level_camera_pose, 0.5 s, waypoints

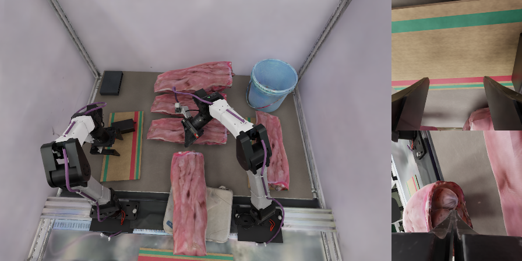R -44 838 378, -71 60 -37, 31 74 60, 0. L -369 921 401, 1 100 -2, 2 2 100, 78. Camera 968, 0 88 47, 100 0 0
R489709344429560463531574560000 L408730350501600498502502600078

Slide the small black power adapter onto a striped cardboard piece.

L418726358500600499558501582006
